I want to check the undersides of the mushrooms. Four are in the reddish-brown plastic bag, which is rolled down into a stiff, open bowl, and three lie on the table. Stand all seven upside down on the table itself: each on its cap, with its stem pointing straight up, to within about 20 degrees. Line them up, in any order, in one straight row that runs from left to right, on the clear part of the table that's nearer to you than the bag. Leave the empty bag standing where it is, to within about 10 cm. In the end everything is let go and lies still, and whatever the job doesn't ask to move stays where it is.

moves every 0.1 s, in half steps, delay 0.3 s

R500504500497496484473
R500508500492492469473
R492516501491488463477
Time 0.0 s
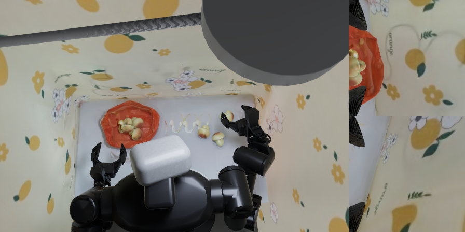C572 R564787353471556577593499536093e565779234 L427788315505526596600501494092e428734174

R490520503491486463490
R486530499489486465500
R488534503489486465500
R486540503487484465500
R488544505485484465500
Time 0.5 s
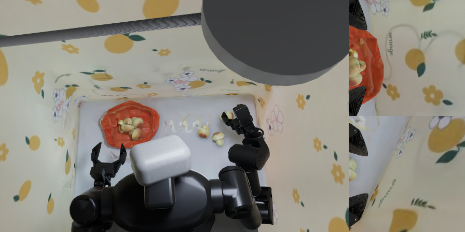C572 R565791354483568571588477542066e580774238 L427788315505526596600501494092e428734174

R488548505484482467500
R489548507484482467500e523482570
R492552505482484469500e495500564
R484560503480482468500
R490558505480480468500
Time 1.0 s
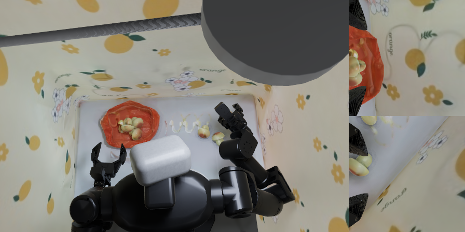C572 R564801355498579561571458557066e596766253 L427788315505526596600501494092e428734174

R493554508480480470500
R497550508478482470500
R497548508478482470500e476506546
R501544510478482472500e470514530
R500548502478484476500
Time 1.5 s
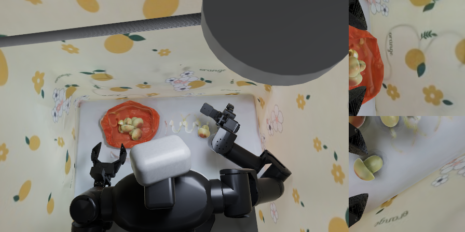C572 R561815355512588546548454575066e595764269 L427788315505526596600501494092e428734174

R502524504489490485500
R500520502487490485500
R502524504481486483500e479508516
R502522506485488487500e479510510
R504516502487492489500
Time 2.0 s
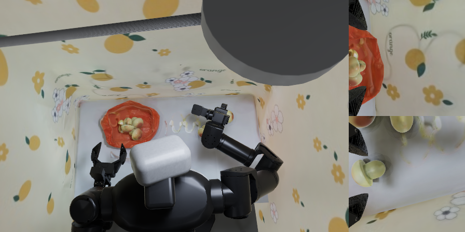C572 R561825356525591534527460587066e590765277 L427788315505526596600501494092e428734174

R504514502485490487500
R500512504487490489500
R500510502489492491500
R502510500485490489500
R504510500481488487500
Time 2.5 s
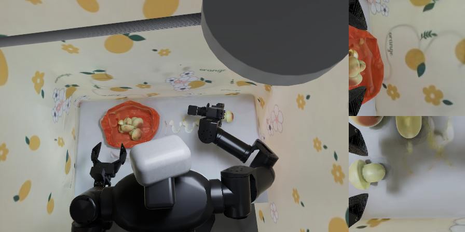C572 R562830357533591524513471595066e587766282 L427788315505526596600501494092e428734174

R504510504483490489500
R502504504490494493500
R504498504e505486516
hold
hold
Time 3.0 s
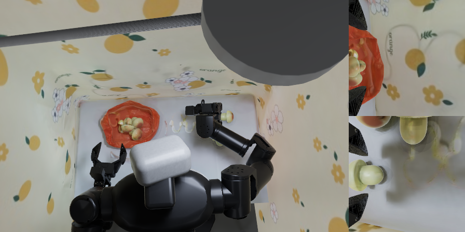C572 R562833357539591514503483599066e585764288 L427788315505526596600501494092e428734174

hold
R510520501
R518538503
R522548502500502500492
R520546504500502500492
R514532501498500500461
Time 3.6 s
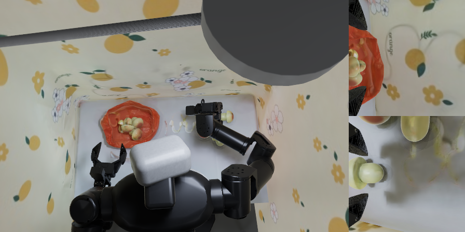C572 R563835358540590515501483599066e585763289 L427788315505526596600501494092e428734174

R508518501498500500465e502494506
R502506502500500500475e503492510
R502500502502500500485
R500488494500500500485
R501476490500500500485
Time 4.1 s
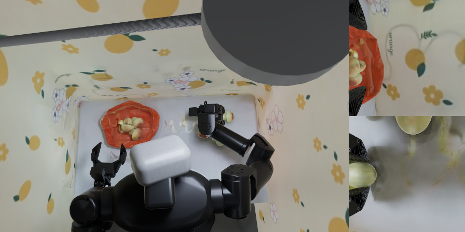C572 R567843359540590514502484599042e585764288 L427788315505526596600501494092e428734174

R499454486
R499440482
R499462492e523474512
R498488500e509484513
R498496502
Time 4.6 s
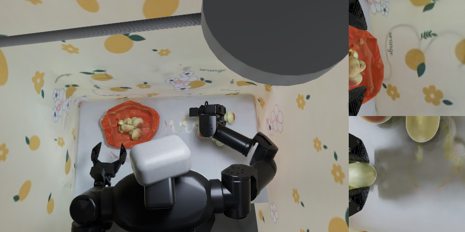C572 R568836356541590513503484599042e588761288 L427788315505526596600501494092e428734174

hold
hold
hold
hold
hold
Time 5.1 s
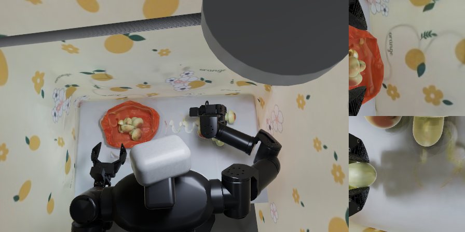C572 R567833355541590514502484599042e591758289 L427788315505526596600501494092e428734174

R496490498509502511490
R492480495520504524490
R489476487522506530490
R482476479520506530490
R474476472520506530490
R471478466520506532490
R465478461518506531490
R465478457518506531490
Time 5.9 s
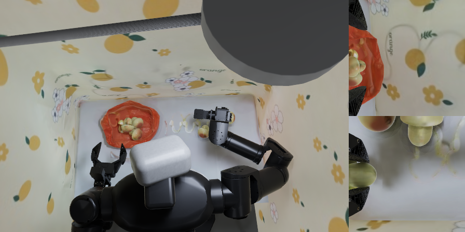C572 R564828353521593529512468594042e599757278 L427788315505526596600501494092e428734174

R459482453516506533490e503516386
R460484449514506533490e492516373
R460488447514508533490
R462488447514508533490
R462492445510506533490
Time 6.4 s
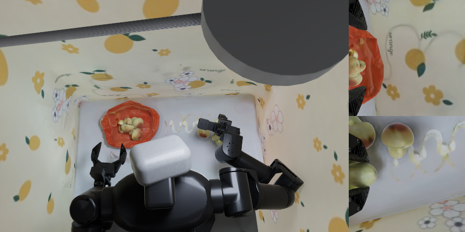C572 R553822344496589544526458587042e603758255 L427788315505526596600501494092e428734174

R466494445510506531490
R466496445510508531490
R464500443508506533490
R466504445506504533490
R470512446506506533490
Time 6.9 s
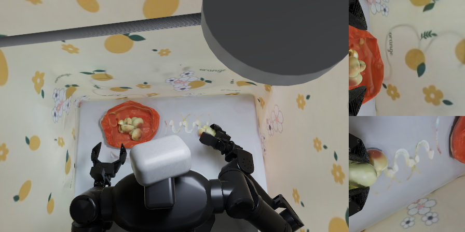C572 R540818332471578556543458580042e596757223 L427788315505526596600501494092e428734174

R470516448506506533490
R468520445504504532490
R472524450504502532490
R471528454501500534490
R475536458501498534490
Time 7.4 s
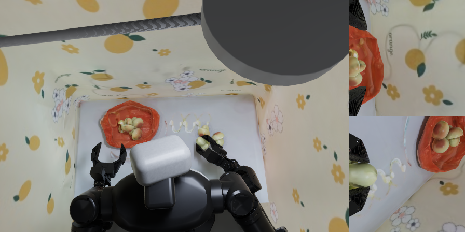C572 R528818319450560562556468576042e587748203 L427788315505526596600501494092e428734174

R477536464503498534490
R490528479500500520490
R491528485499500518490
R485522487502498526490
R491532485500498520490
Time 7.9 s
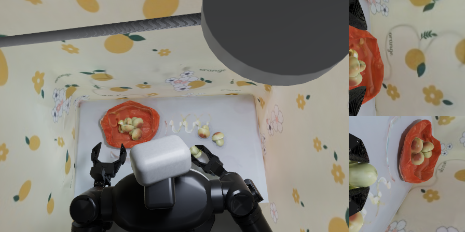C572 R520823309433539563563483576042e585749202 L427788315505526596600501494092e428734174

R495528492501498516490
R496522496501498516490
R496522498499498512490
R496516498499498510490
R498510498499498508490
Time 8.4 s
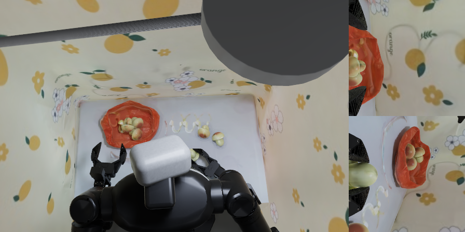C572 R517828306426525562563494577042e582756207 L427788315505526596600501494092e428734174

R500512498500500506490
R500512500501500508490e483520511
R498514500501498508490
R500510502
R502510500498500502524
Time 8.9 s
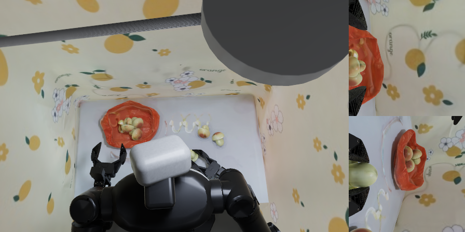C572 R517831306423519561562499579042e581761211 L427788315505526596600501494092e428734174

R502510498498502500524
R502508496498502500520
R500502498498500500508
hold
hold
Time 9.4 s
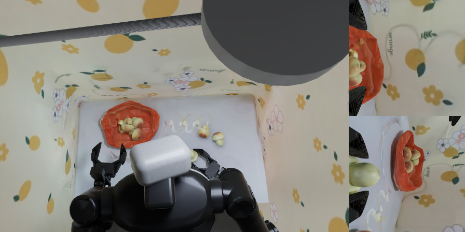C572 R516833306422516561561500579060e579764213 L427788315505526596600501494092e428734174

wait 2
R506474496
R513448493
R525454494500510496500
R528472496497518490500
R546494499493522487500
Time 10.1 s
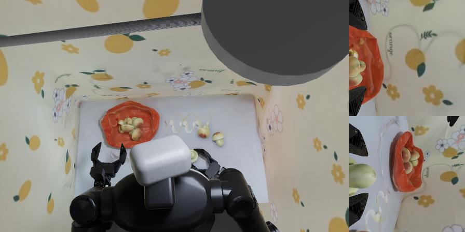C572 R517829305422517560561501579064e580761211 L427788315505526596600501494092e428734174

R564504507495524488500
R571516509495522488500
R571516511495520490500
R573516514495520490500
R571514513497520490500
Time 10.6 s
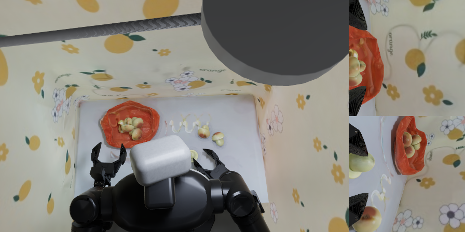C572 R528826305435525572574498568064e582752202 L427788315505526596600501494092e428734174

R569516515497518490500
R569518515495518490500
R545510509496512494500
R535508511498512496500
R539510515498514494500
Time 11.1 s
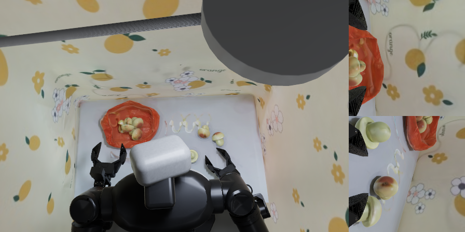C572 R546830309450534580584493555064e581749199 L427788315505526596600501494092e428734174

R539510515497514492500
R527506510498510494500
R519504509498508496500
R519508509498510494500
R515504511498510494500
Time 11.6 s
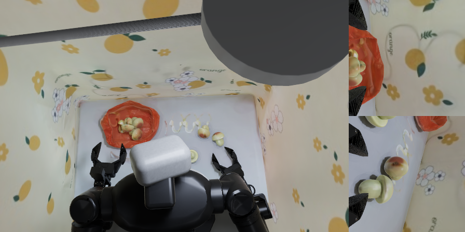C572 R555833311462538584589490545064e580748198 L427788315505526596600501494092e428734174

R511504509498508496500e506496500
R511500509500506496500e512496503
R504504502
R502504504498506498500
R503506508496510496500
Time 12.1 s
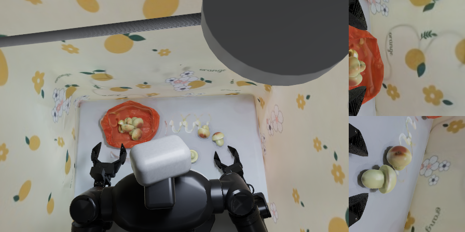C572 R560834314470541586591487538064e579748198 L427788315505526596600501494092e428734174

R501504510498512496500
R500500506500506496500
Re514496505
Re516496505
hold
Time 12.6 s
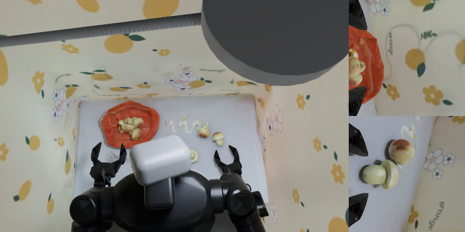C572 R561836315477543587593484532064e578748197 L427788315505526596600501494092e428734174

hold
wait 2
R495512520
R491522541
R488524551500498500493
R488522549500498500493
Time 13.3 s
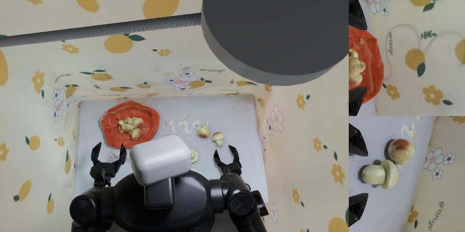C572 R560836316478543587593484532064e579749198 L427788315505526596600501494092e428734174

R493516534500500500463
R497508518500500500466
R500506506500500498475
R500504500500500498485
R500492494498500500485e514488497
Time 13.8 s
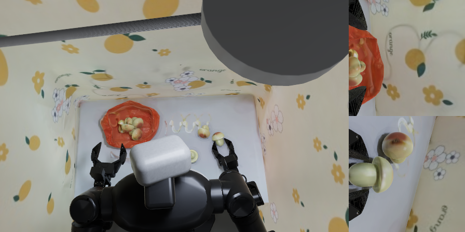C572 R558840326477543587593484532047e579756204 L427788315505526596600501494092e428734174

R503478490498500500485e517478489
R501456484
R505442480
R507462486
R506488496
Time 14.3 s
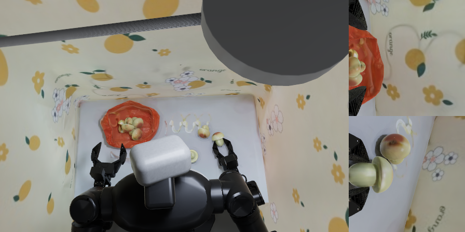C572 R557837325477544587593484533042e581754203 L427788315505526596600501494092e428734174

R504500500
R504498502
R504500502
R504500500
hold
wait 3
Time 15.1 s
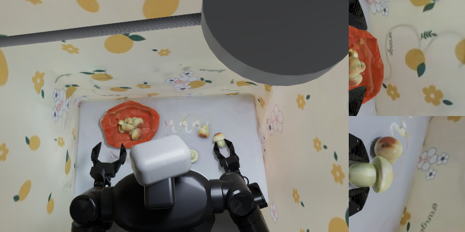C572 R558831323477544587593484533042e582749199 L427788315505526596600501494092e428734174

R502500500501498484490
R502498500502496468490
R496494498503492466490
R492496495501492466490
R496496494499492466490
R492492495499492466490
R496494494499492466490
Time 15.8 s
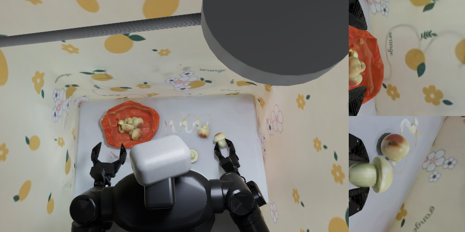C572 R560831322485547587586463535042e582747199 L427788315505526596600501494092e428734174

R492494493498490468490
R495496492497490466490
R493494491497490466490
R493494489494490467490
R495498490494490467490
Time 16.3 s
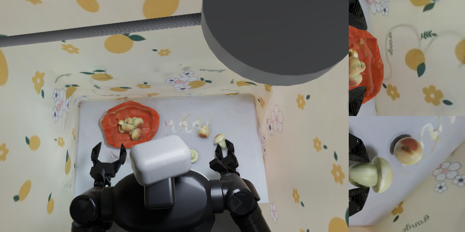C572 R561831321496553585566438542042e583745198 L427788315505526596600501494092e428734174

R493498489494490469490
R493498489492488469490
R493496491492488467490
R493498489490488467490e496514506
R491500489490488469490e495514508
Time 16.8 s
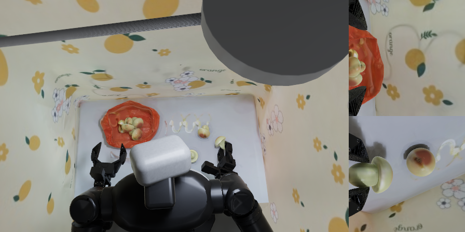C572 R562830318507557582539423550042e584745199 L427788315505526596600501494092e428734174

R497500490490490469490
R495504488488488469490
R495504488488488469490
R497504488486488469490
R499504488486486471490
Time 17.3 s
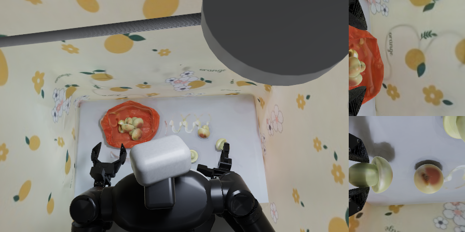C572 R563829315517560578507420560042e584749201 L427788315505526596600501494092e428734174

R501504488486486471490
R501506488484488469490
R499506490484488469490
R499506490484488471490
R501508490482486471490
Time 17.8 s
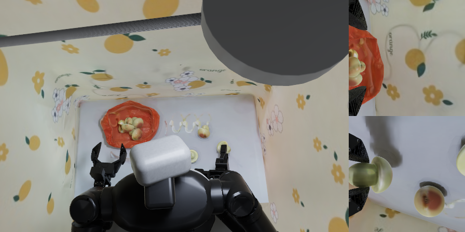C572 R565829312527563573478431568042e585752204 L427788315505526596600501494092e428734174

R501506490482486471490
R503506492482488471490
R502506494482488471490
R502506496480486472490
R502506496480486472490
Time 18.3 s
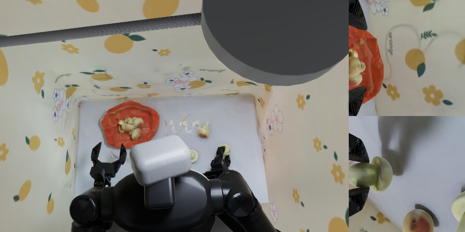C572 R565831309537565566452452574042e584754206 L427788315505526596600501494092e428734174

R502504500480486472490
R500506500480488474490
R498504504480488474490
R496506504478486474490
R498502506489490487524
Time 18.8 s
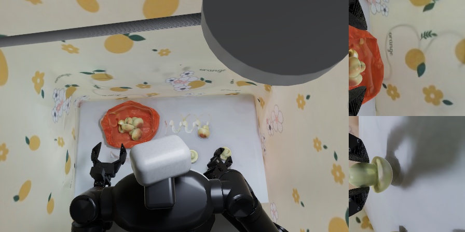C572 R566833307547566558434482573042e586757210 L427788315505526596600501494092e428734174

R498502502498498498524
R498502498500500500520
R498502498500500500508
hold
hold
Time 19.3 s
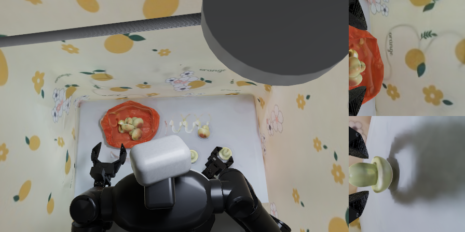C572 R566834308552566554428499569060e587760215 L427788315505526596600501494092e428734174

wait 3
R496474496
R492448493
R490448497492498503500
R492458501485494507500
R486468527479492510500
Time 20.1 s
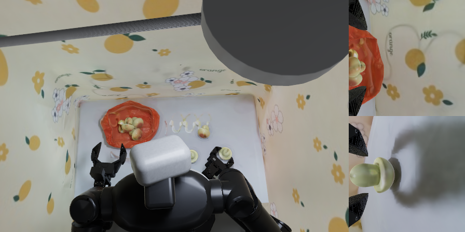C572 R566831307552566554428499570064e588759215 L427788315505526596600501494092e428734174

R479482543473490514500e512524551
R473480566479490514500e499540566
R473484570479490512500
R468490574481490513500
R472494574483492511500
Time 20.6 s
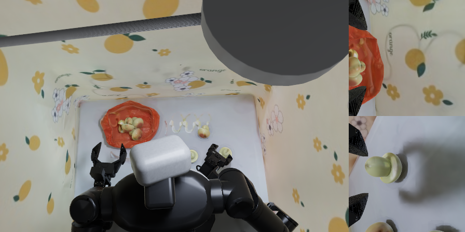C572 R560825310541581542423507563064e593760223 L427788315505526596600501494092e428734174

R471498570483492511500
R471498570483492511500
R469502568483490513500
R469506564483490515500
R483502541489494507500e513488569
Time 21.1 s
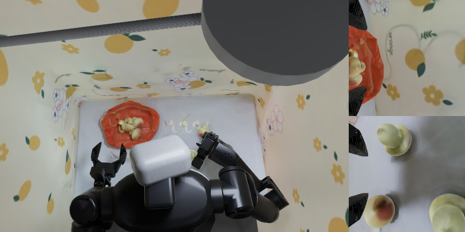C572 R551825325528592527417509554064e591769245 L427788315505526596600501494092e428734174

R487504535489494507500e521478566
R484510531485490509500
R487506535487492509500
R488504523491494507500e514476547
R491506519491494507500e523468544
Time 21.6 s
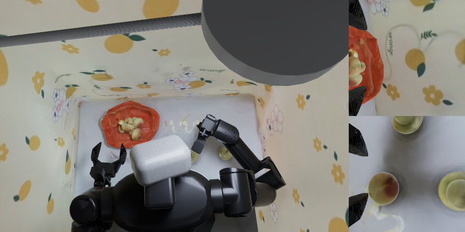C572 R544828336516598514412507547064e590769264 L427788315505526596600501494092e428734174

R497506516492492505500
R497506514492494505500
R497506510492496505500e514474531
R495504510494496506500e520470532
R503504510494494506500
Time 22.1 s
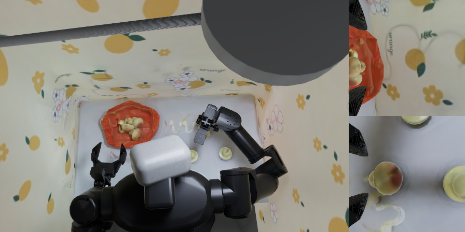C572 R542830341508600506409505541064e592764275 L427788315505526596600501494092e428734174

R500508506489492509500
R502508506489494509500
R502504506494498506500e509480519
Re511484513
R504498500
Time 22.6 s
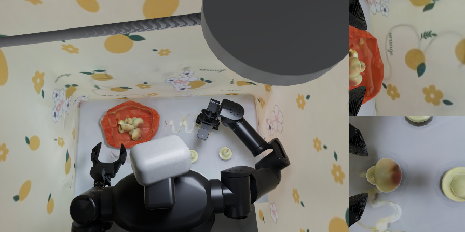C572 R540832342500600498407501535064e594760282 L427788315505526596600501494092e428734174

hold
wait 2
R500522500
R498546500
R498556496500500500493
R499554492500498500493
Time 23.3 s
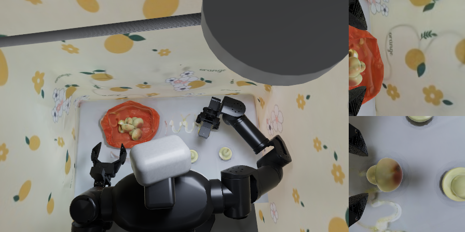C572 R540833343498600496406500535064e595758284 L427788315505526596600501494092e428734174

R500538494498500500463e498500504
R500522494498500500466e502496506
R504506500500500498475
R504502500500500498486
R504490496500500498486
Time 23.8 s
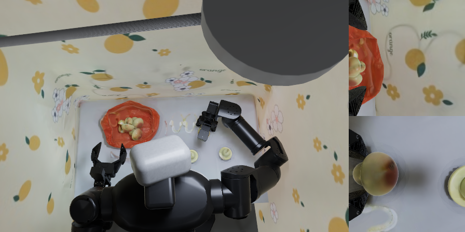C572 R540844342498600496406499535046e593760284 L427788315505526596600501494092e428734174

R505476492500500498486
R501456484
R502440480
R501462488e522480496
R500488498e512486503
